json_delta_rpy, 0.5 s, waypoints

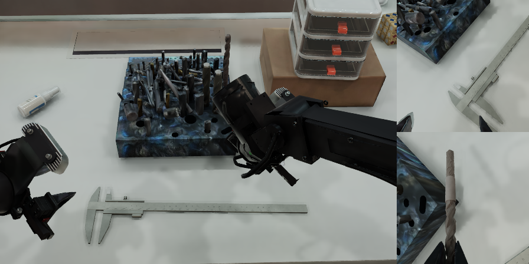R 374 -103 109, 59 -1 -81, -61 -66 -44, 9. L 286 204 147, 59 -54 -60, -77 -59 -23, 55. Camera -124 13 718, 66 -4 -75, -5 -100 1

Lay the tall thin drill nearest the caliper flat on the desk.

{"right": {"position": {"x": -12.1, "y": -37.8, "z": -48.1}, "rotation": {"roll": -24.9, "pitch": -6.9, "yaw": 21.5}, "grip": 0.00}, "left": {"position": {"x": 22.8, "y": -33.5, "z": -35.9}, "rotation": {"roll": 15.5, "pitch": 17.3, "yaw": -20.0}, "grip": 0.61}}
